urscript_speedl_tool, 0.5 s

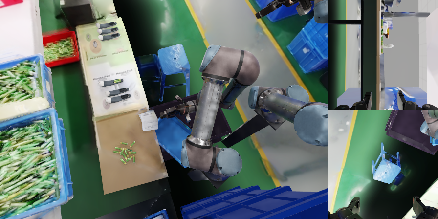R 444 630 724, -32 88 36, -76 -1 -65, 88. L -16 1141 410, -96 0 -29, 0 -100 0, 45. Camera 1147, 0 93 37, 100 0 0

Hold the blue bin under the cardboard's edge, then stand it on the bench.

speedl(in_tool([0.000, 0.000, 0.000, 0.00, 0.00, 0.00]), a=5) # right
rq_move(0) # right
speedl(in_tool([0.013, 0.001, 0.072, 0.00, 0.00, 0.00]), a=5) # left
rq_move(183) # left
